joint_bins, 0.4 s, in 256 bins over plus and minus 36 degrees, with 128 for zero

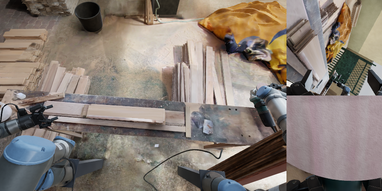R joints -113 -120 -93 -58 90 -38, 535 -858 51, -1 0 -100, 23 -97 0, 59. L joints -14 -71 -135 -121 44 38, 342 515 214, 57 -74 -36, 55 1 84, 87. Camera 154 -26 1013, 38 3 -92, 7 -100 0

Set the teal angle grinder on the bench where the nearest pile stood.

124 132 118 134 128 124 54 128 128 128 128 128 128 255
